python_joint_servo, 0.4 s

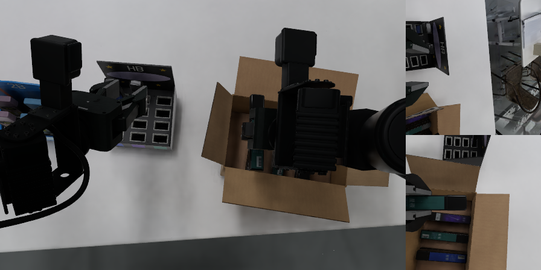R joints -76 -37 87 -94 -149 25 -66, 478 -65 186, 21 15 -97, -5 -99 -16, 22. L joints -55 56 -61 -111 105 34 39, 530 138 233, 62 -36 -70, -30 -93 21, 41. Camera 326 28 803, 24 -1 -97, 0 -100 0
right.servo_j([-1.335, -0.652, 1.516, -1.646, -2.607, 0.443, -1.150])
right.gripper.move(0.022)
left.servo_j([-0.968, 0.976, -1.066, -1.931, 1.834, 0.600, 0.674])
left.gripper.move(0.041)

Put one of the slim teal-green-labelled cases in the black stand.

right.servo_j([-1.331, -0.755, 1.464, -1.709, -2.532, 0.641, -0.863])
right.gripper.move(0.010)
left.servo_j([-0.979, 1.068, -1.031, -1.899, 1.816, 0.676, 0.260])
left.gripper.move(0.042)
